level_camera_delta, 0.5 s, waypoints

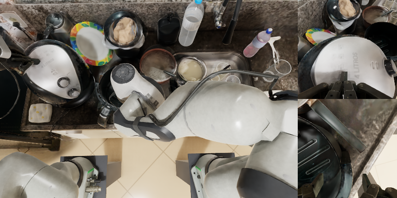R -76 844 223, 0 100 -2, 49 -2 -87, 74. L -436 653 347, 46 81 35, 60 0 -80, 1. Camera 974, 0 96 29, 100 0 0

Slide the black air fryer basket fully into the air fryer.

R443454479517469486499 L502511503499502500499
